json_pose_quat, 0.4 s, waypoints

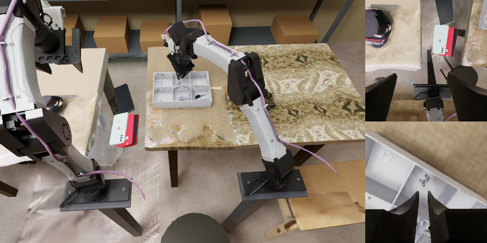R 476 -1 55, 39 25 -88, 51 -86 -1, 14. L 278 348 304, 47 2 -88, 2 -100 -1, 87. Camera -240 40 777, 55 -4 -83, -6 -100 1
{"right": {"position": [0.476, -0.001, 0.055], "rotation": [0.070, -0.937, -0.255, -0.230], "gripper": 0.014}, "left": {"position": [0.278, 0.348, 0.304], "rotation": [0.007, -0.970, -0.008, -0.244], "gripper": 0.087}}

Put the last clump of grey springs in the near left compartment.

{"right": {"position": [0.442, 0.008, 0.114], "rotation": [0.072, -0.966, -0.131, -0.212]}, "left": {"position": [0.278, 0.349, 0.304]}}
